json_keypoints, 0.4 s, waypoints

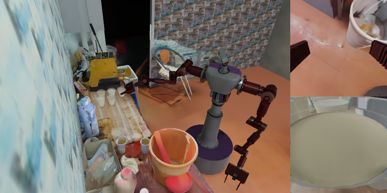R 403 -960 55, 67 -61 -42, -68 -73 -1, 73. L 522 394 -263, 59 -1 -81, -1 -100 1, 92. Base. Head -55 40. Camera 1663 388 1240, -65 -51 -56, -62 78 0
{"right": {"points": [322.9, -885.9, 104.9, 434.8, -925.4, 55.0, 371.8, -993.7, 54.3]}, "left": {"points": [451.8, 395.4, -165.8, 521.4, 337.8, -262.6, 522.6, 449.8, -263.6]}, "base": [0.0, 0.0, 0.000], "head": [-0.964, 0.700]}

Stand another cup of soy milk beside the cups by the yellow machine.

{"right": {"points": [323.1, -886.7, 105.7, 441.2, -918.7, 55.2, 365.6, -1000.8, 53.8]}, "left": {"points": [452.1, 395.4, -165.9, 521.6, 337.8, -262.8, 522.8, 449.8, -263.7]}, "base": [0.0, 0.0, 0.001], "head": [-0.963, 0.699]}
